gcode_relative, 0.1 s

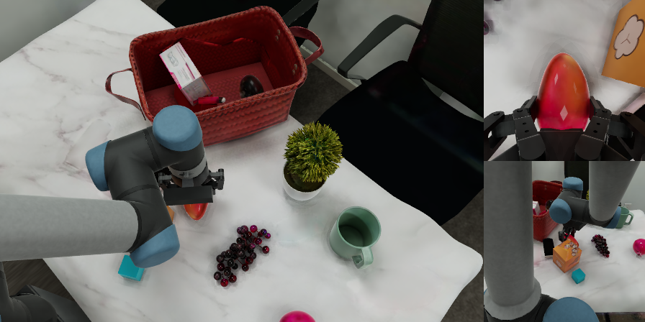R 443 -68 33, 1 0 -100, -70 71 -1, 59. Camera 241 -376 896, 34 29 -89, 64 -76 0

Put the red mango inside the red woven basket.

G91 G1 X-1.9 Y0.8 Z1.9 A0.0 B0.0 C0.0 S19.1
